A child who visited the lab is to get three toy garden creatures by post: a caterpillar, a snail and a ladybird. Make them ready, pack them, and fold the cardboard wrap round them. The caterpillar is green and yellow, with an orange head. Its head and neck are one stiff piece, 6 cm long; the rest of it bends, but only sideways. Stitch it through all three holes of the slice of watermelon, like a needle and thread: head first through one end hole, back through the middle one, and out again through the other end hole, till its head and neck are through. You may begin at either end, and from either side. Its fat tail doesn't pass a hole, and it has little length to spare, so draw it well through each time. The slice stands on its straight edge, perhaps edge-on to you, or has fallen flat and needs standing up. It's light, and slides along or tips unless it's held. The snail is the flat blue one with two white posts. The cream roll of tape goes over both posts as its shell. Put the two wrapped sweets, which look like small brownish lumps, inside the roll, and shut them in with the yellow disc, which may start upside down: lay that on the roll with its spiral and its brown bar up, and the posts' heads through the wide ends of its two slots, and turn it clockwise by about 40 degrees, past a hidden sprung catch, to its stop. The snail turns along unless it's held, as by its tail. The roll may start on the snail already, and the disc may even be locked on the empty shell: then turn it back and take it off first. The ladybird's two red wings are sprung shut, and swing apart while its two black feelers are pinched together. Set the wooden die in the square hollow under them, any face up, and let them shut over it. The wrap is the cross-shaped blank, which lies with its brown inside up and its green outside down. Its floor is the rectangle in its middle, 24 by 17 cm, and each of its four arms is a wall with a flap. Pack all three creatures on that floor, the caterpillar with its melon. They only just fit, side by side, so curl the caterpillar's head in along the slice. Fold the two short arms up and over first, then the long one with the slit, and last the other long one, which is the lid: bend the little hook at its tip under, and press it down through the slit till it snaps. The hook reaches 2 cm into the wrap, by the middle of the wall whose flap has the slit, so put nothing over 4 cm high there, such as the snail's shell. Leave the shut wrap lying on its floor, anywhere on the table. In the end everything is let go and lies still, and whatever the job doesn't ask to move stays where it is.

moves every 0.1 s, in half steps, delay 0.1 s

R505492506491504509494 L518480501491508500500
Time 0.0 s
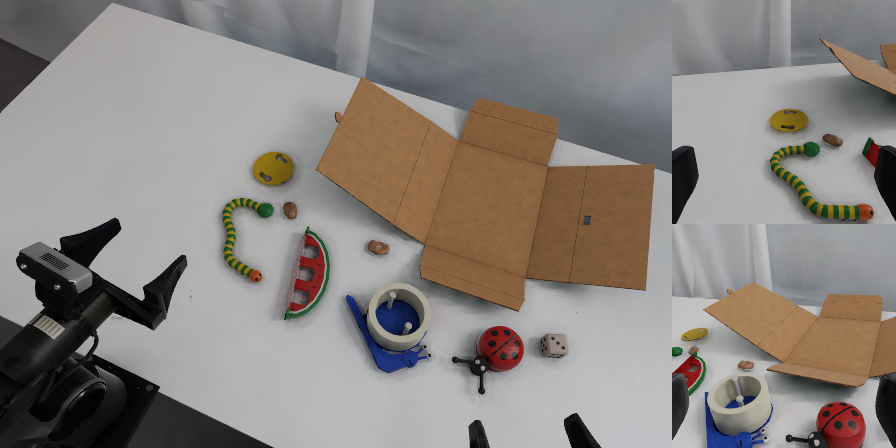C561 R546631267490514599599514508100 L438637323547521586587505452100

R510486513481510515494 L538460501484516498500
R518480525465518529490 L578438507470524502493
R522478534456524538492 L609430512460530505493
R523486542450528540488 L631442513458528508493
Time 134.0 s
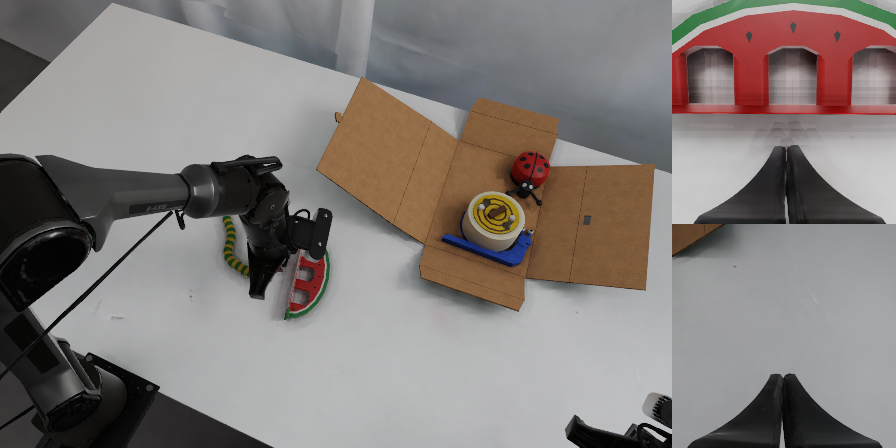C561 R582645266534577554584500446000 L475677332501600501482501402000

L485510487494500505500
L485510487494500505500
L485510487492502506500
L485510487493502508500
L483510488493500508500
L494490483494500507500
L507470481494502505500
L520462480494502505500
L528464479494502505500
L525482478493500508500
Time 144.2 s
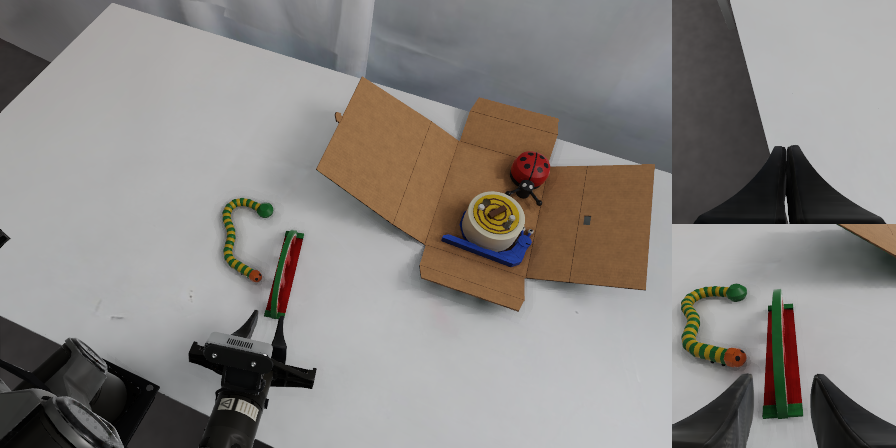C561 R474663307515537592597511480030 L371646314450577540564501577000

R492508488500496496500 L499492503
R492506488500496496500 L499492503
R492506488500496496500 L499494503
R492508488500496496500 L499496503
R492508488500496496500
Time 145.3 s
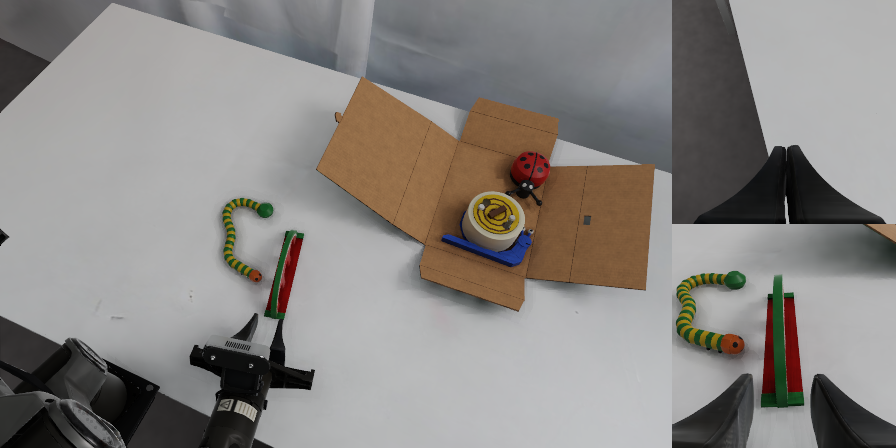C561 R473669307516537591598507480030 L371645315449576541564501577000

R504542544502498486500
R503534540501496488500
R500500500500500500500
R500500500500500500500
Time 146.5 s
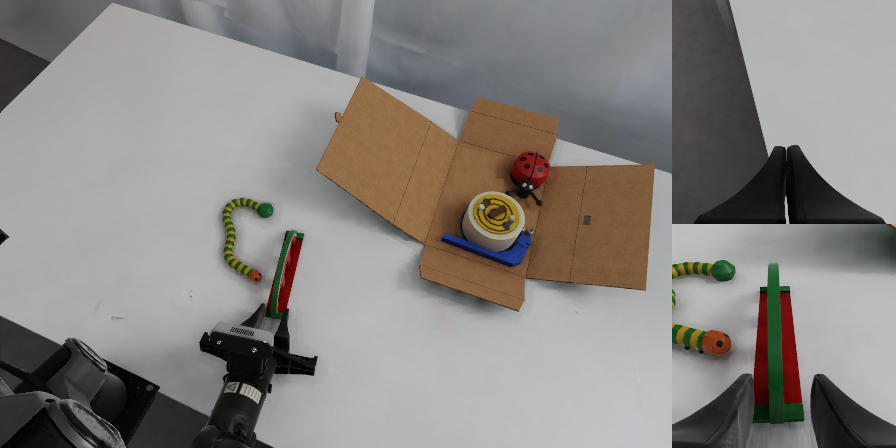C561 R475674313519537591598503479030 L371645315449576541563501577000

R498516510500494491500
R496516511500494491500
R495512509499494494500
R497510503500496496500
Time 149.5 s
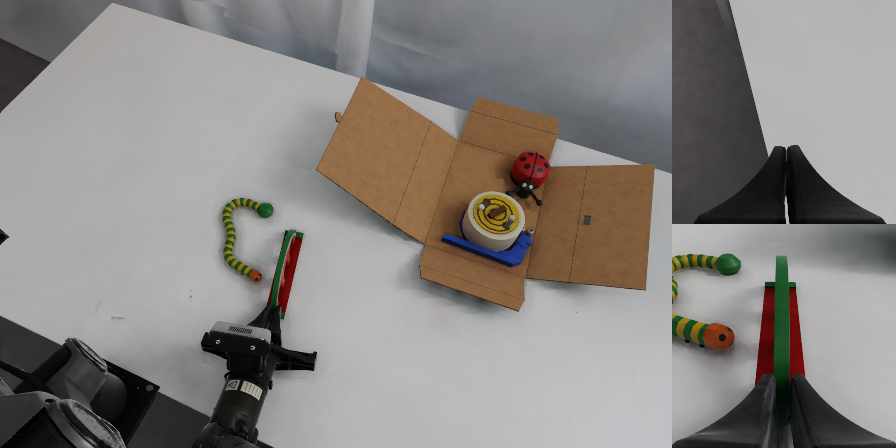C561 R474676315517536592598500481008 L371645315449576541563501577000

R502504499
R502504499
R502504499
R502504499
R502504499
R502504499
R502486499
R502470499
R501440526511490500493
R500412553522482501493
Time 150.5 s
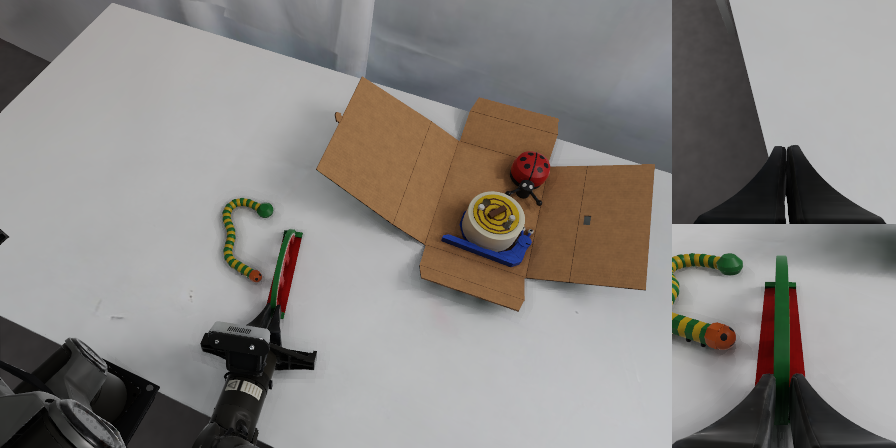C561 R474675315516536592599498483008 L371645315449576541563501577000

R497388585538468502494
R491378603547456503493
R482386591546446504493
R477396576543438503493
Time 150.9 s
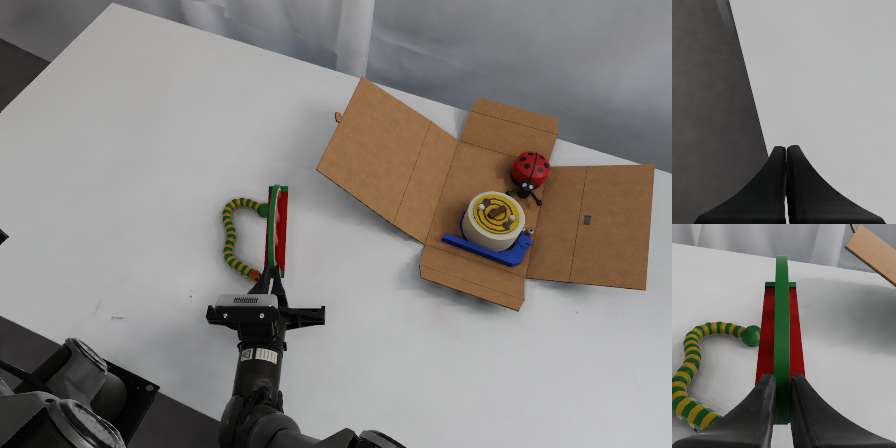C561 R474663328499519598600498501008 L371645315449576541563501577000

R472418545533432500493
R472434526525428497493
R477458497515428495493
R482474480507428492493
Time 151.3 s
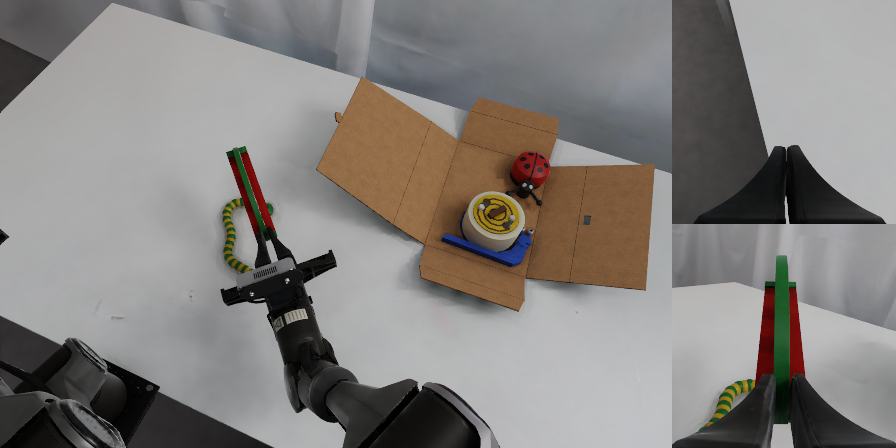C561 R471655337462506592592493538008 L371645315449576541563501577000

R495496454498428490493
R503512439492428486493
R519528421484432483493
R531540409478436481493
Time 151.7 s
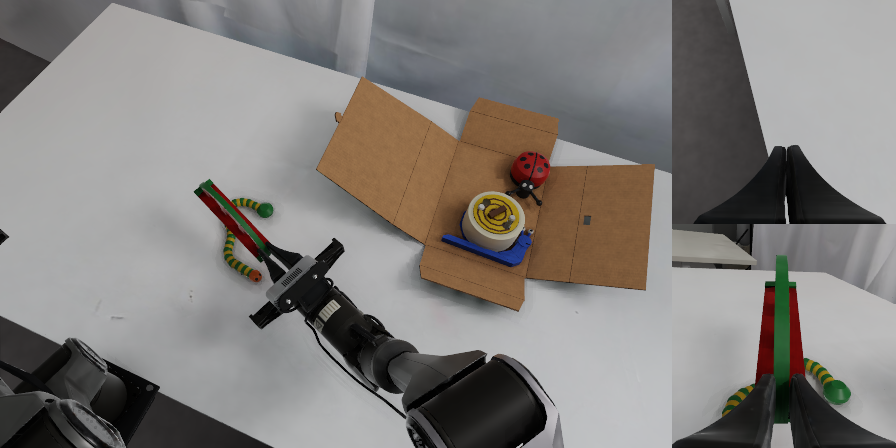C561 R471660330429515569568490572008 L371645315449576541563501577000

R537536411479446483494
R536528420480456485493
R528512441487470491493
R521500460491480495493
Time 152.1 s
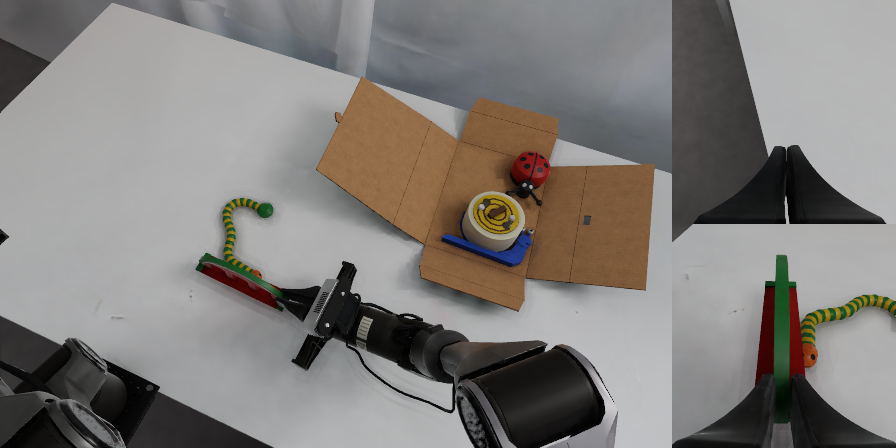C561 R478671313414534539540498592008 L371645315449576541563501577000

R513490476497488497494
R509484487498494501493
R505480496
R502478504
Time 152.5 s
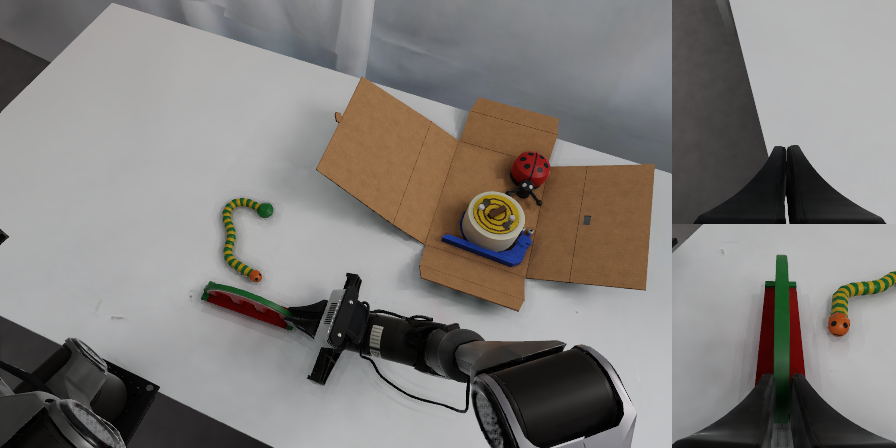C561 R480673309413537532535500594008 L371645315449576541563501577000

R500474504504500505493
R499474507504502505493
R499474507504502505494
R499474507504502505493
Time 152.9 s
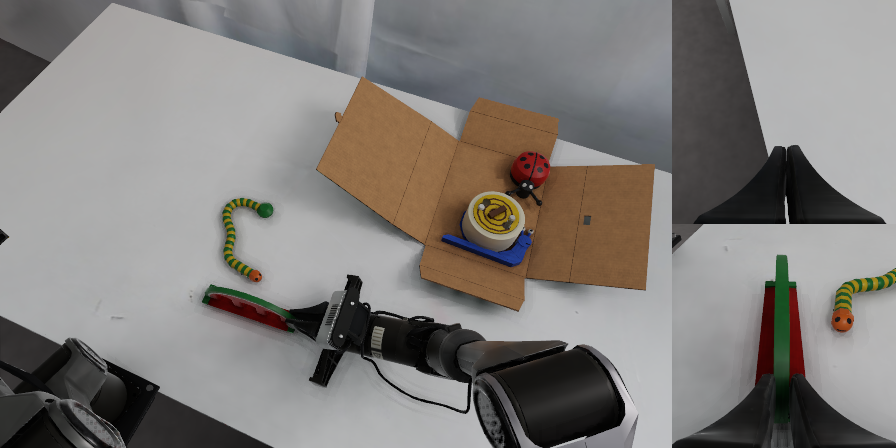C561 R481673309413538531534500594008 L371645315449576541563501577000

R500474509504502505494
R499474507504502505494
R500474509504502505493
R498474510504502505494
R498472510504502505493
R498472510506502504493
R498472510506502504494
R498472510507502506493
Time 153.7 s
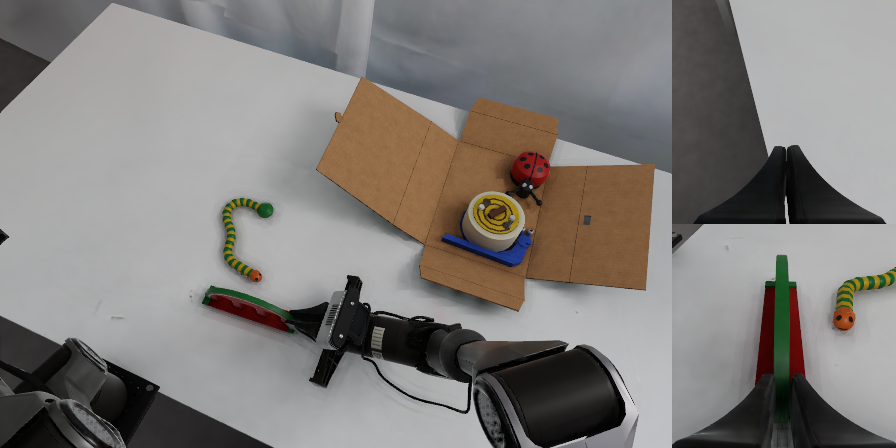C561 R481673309413538531534501594008 L371645315449576541563501577000

R498472510507502506494 L517498528504504489507
R498472510507502506494 L534496555510506478507
R498472510505502506494 L566506582508508459510
R498472510505502506494 L591526595502508442508
R498472510505502506494 L615538591493506435511
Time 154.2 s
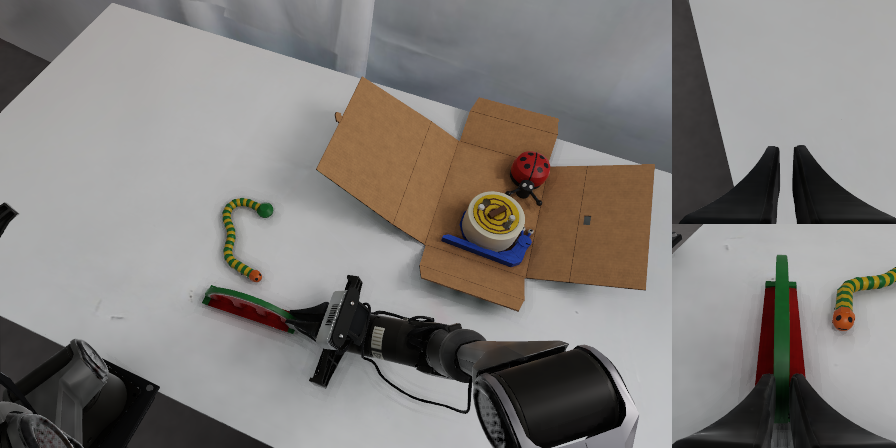C561 R481673309413538531534501594008 L377644325460578548566489574009

R498472510507502506494 L627540583486506436508
R498472510507502506494 L637542566477504440509
R497474508504502505493 L643542554471502445506
R497476508504502505493 L650542536465500452511
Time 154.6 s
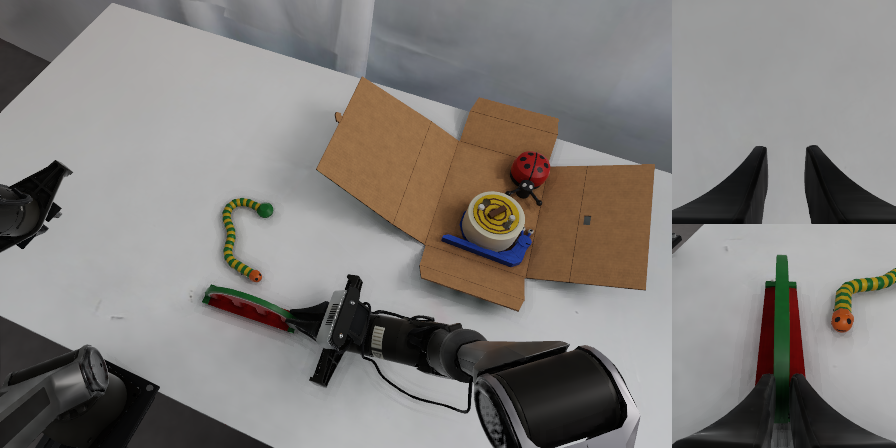C561 R481673309413538531534501594008 L400650340495591541562471573023

R497478508504502505493 L653542523461500458508
R497478508504502505494 L653542503456498465500
R499478507504502505494 L653542490453498469500
R499478507504502505494 L652542471450498476500
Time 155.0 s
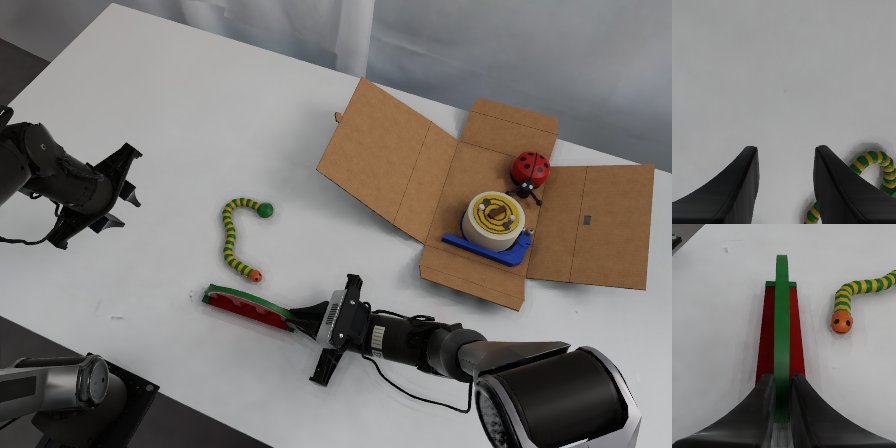C561 R481672309413538531534500594008 L422655344512596525558473577030

R497480508504502505494 L648542459449498484500
R497480508504502505494 L627538451452498491500
R499480507504502505494 L605532451458498495500
R499480507504502505494 L574524456466498498500
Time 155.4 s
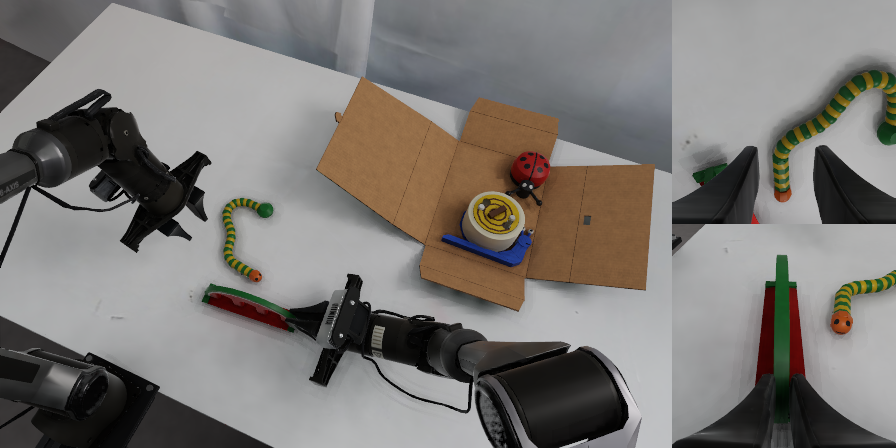C561 R481672309413538531534500594008 L446661340521598502556486582030

R497478508504502505494 L553520463474500501500
R497480508504502505494 L534514469480500500500
R499480507504502505494 L523512474485500500500
R499480507504502505494 L512508479487500501500
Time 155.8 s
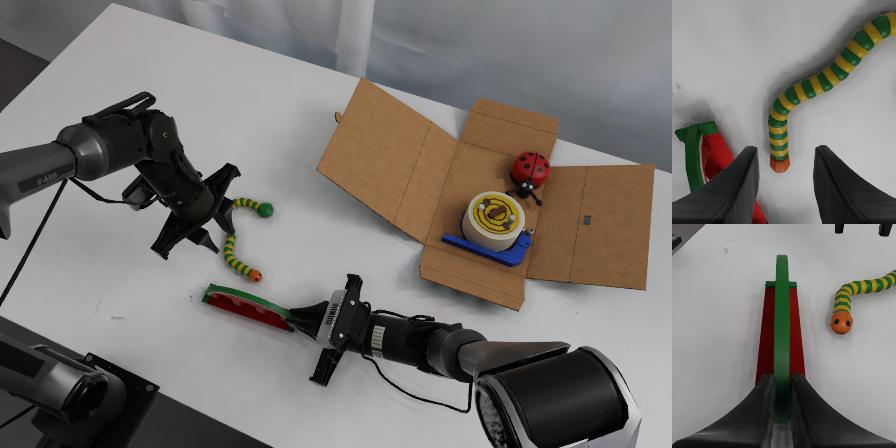C561 R481672309413538531534500594008 L455664336522597492555495583030

R497480508504502505494 L506506484490500502500
R497478508504502505494 L502506486492500501500
R499480507504502505494 L501506487492500501500
R499480507504502505494 L501506487492502501500
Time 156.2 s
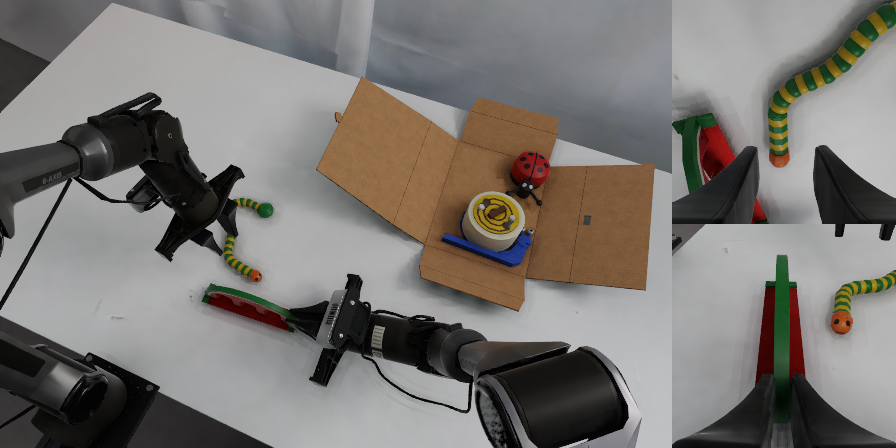C561 R481672309413538531534500594008 L455664336522597491555495583030

R497480508504502505494 L501506487492502501500
R497480508504502505494 L501506487492502501500
R497480508504502505494 L501506487492502501500
R499480507504502505493 L501506487492502501500
R499480507504502505494 L501504488494500501500
R499480507504502505494 L501502493
R499482507504502505494 L500502496
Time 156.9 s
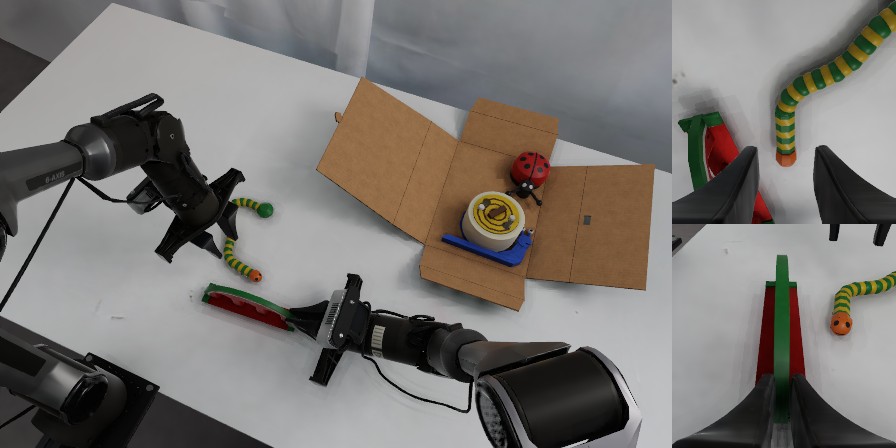C561 R481672309413538531534500594008 L455664335521597488555498583030

R499482507
R498486505
R500490504
R500490504
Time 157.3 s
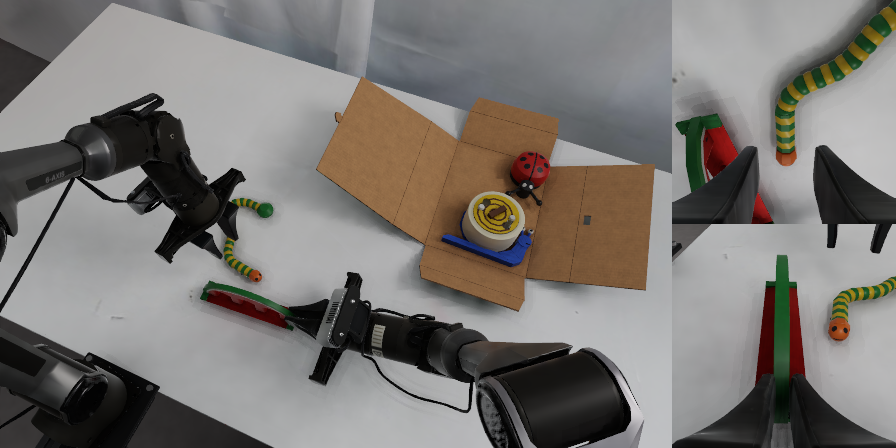C561 R481671309412536532534500594008 L455664335521597488555498583030

R500490504
R500490504
R500490504
R500490504
R500492504
R500490504
R500492504
R499494503
R499494503
R499494503
R499494503
R499494503
R499496503
R500496500
R501496502
R501496502
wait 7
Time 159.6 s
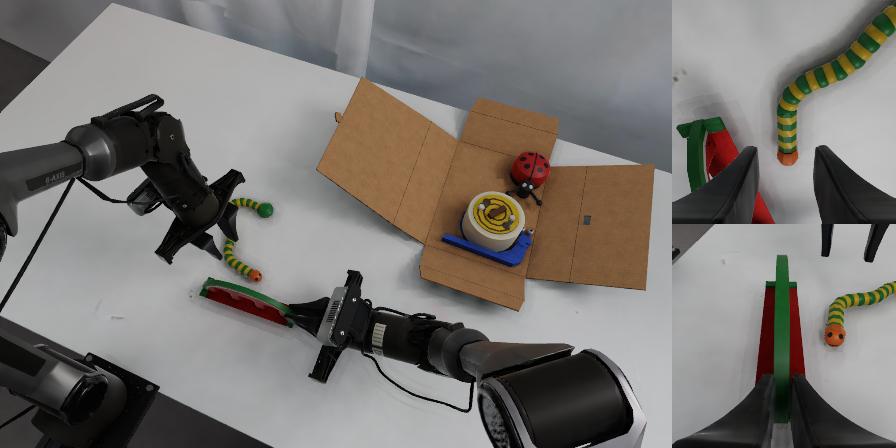C561 R481670310412535533535499594008 L455664334521597488555498583030

hold
R499502503 L503514501
R499504507501502502493 L504528498
R498512505 L504540500500498500500
R498520505 L509542505504496498500
R497530503 L510542507
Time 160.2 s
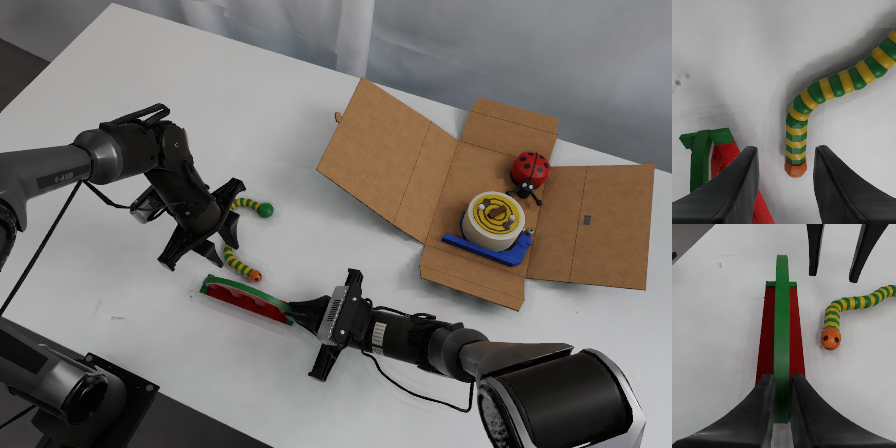C561 R481670311412534534536498593008 L455670333520597485553502585030

R498534501 L511542506
R496526502 L511544504
R496516502 L511544504
R496508502 L509530505504504498500
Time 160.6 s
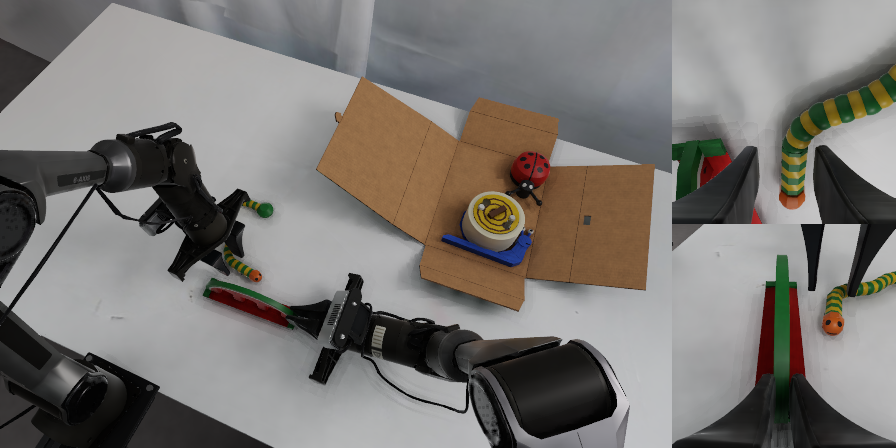C561 R481673310413535534536499593008 L456677333521597486552501585030

R496506502 L505514506504504500500
R496508502 L505504506504504500500
R496508502 L503500507
R496508502 L503500507
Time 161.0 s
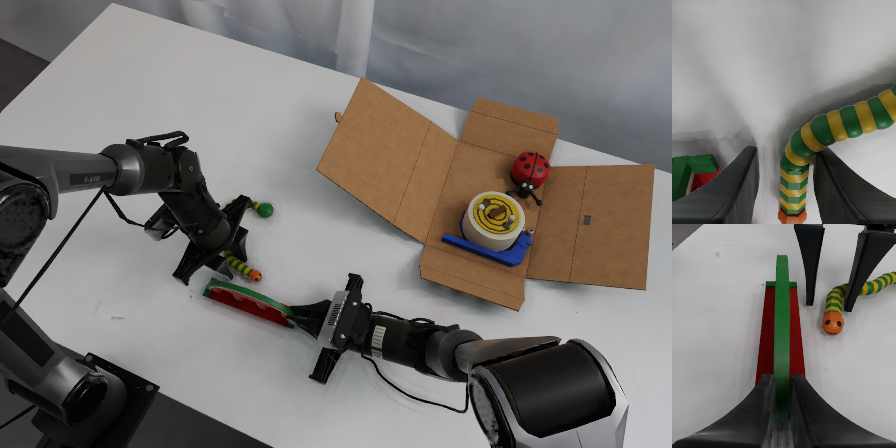C561 R481673310413534534536499593008 L457679332521597486552501585030

R496508502 L501500508505502498500
R496508502 L501500508505502498500
R496508502 L501500508
R497506499 L503498507
R497504499 L503498507
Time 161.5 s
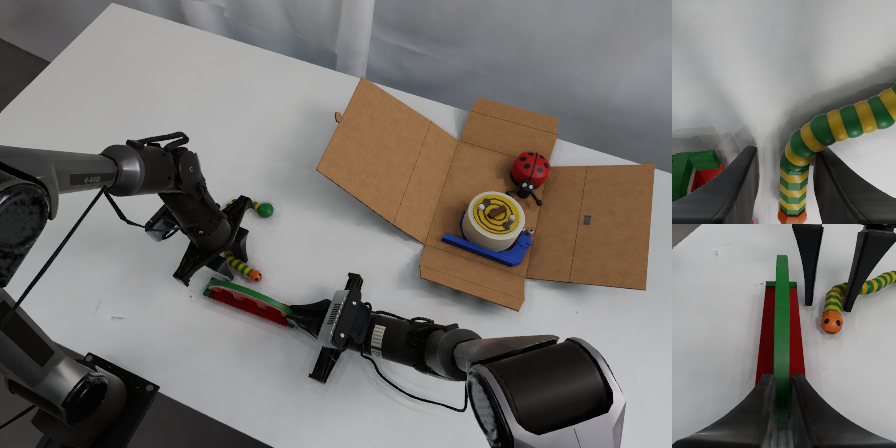C561 R481674311412534534536499593008 L457679332521597486552501585030

L502498505
L501498506
L501498506
L500498504
L502498504
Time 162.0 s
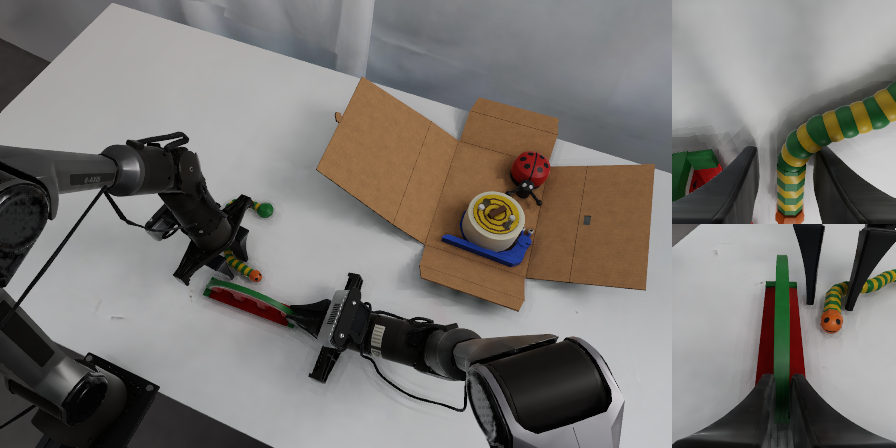C561 R481674311413534534536499593008 L457679333521597487553500585030

hold
L502498504
L500498504
L500498504
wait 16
L500500500500500500492
L500500500500500500492
L500500500500500500485
L500500500500500500486
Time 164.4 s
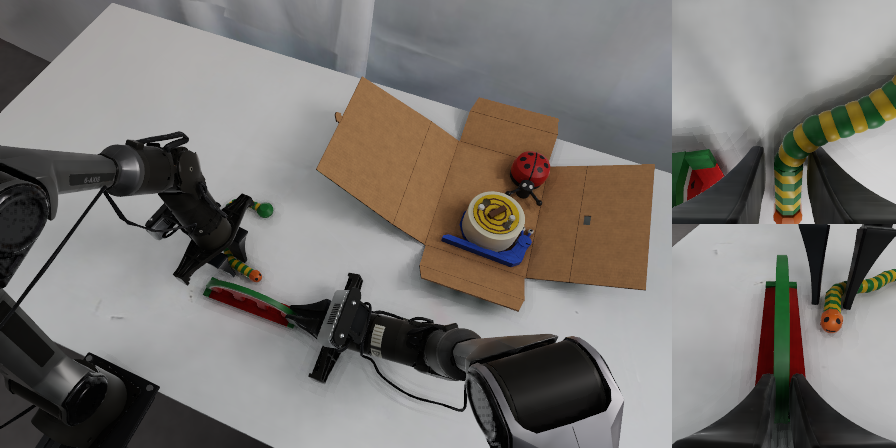C561 R481674311413534534536499593008 L457679333522597488553499585018

L500500500500500500489
L502500499500500500490
L502500499500500500494
L500500500500500500494
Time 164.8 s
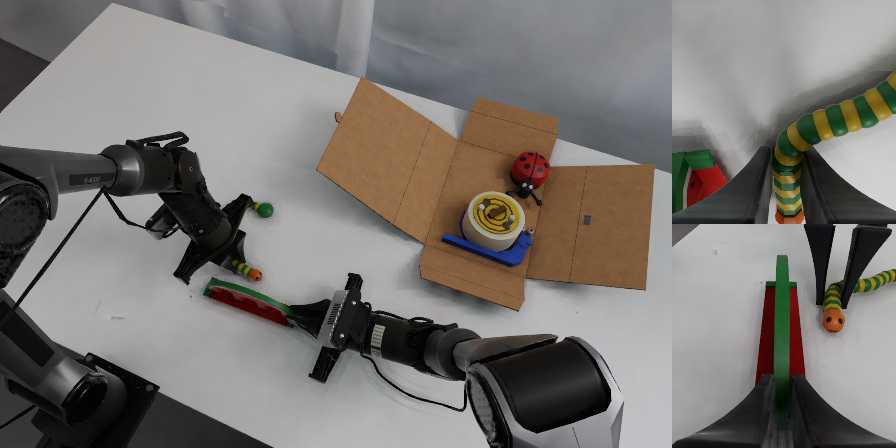C561 R481674311413534534536499593008 L457679333522597488553499585015

L500500500500500500494
hold
L506496504500520500490
L510494508500542500490
L517492512501558502490
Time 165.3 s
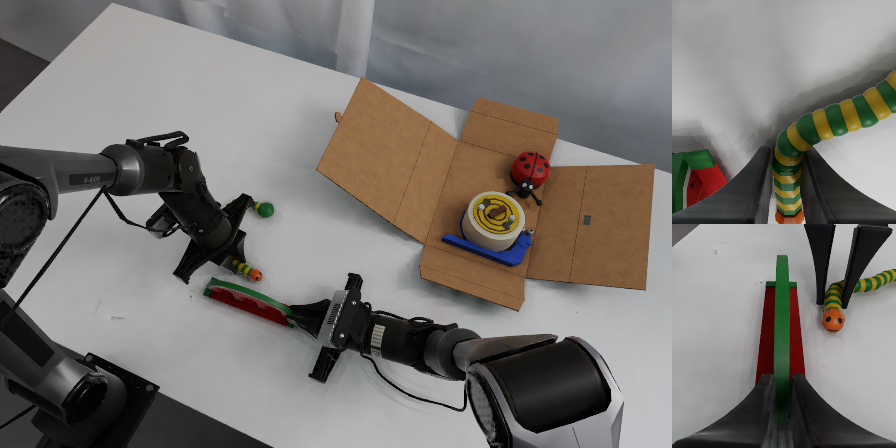C561 R481674311413534534536499593008 L458679334522597487557498582015

L516496515499564503490
L513500514500566504490
L513502514498566505490
L513504514498566505490
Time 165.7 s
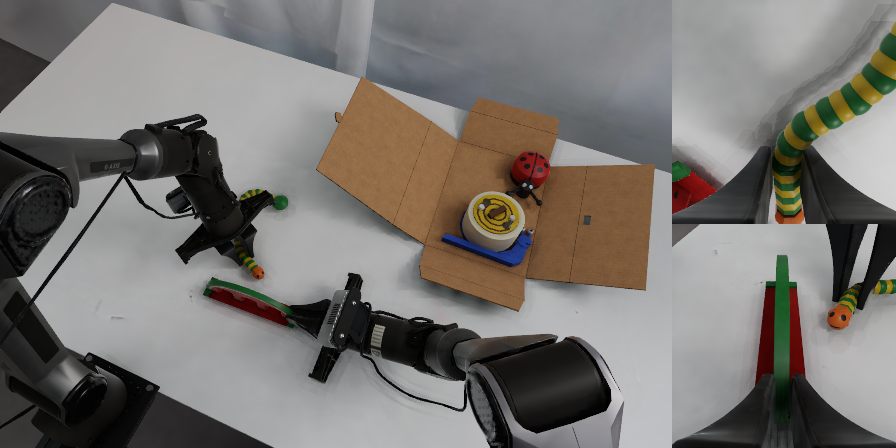C561 R481674311413534534536499593008 L461678337516597481583497555015

L511504515498566505490
L509504516499566503490
L509502516499566503490
L506502508500564504490
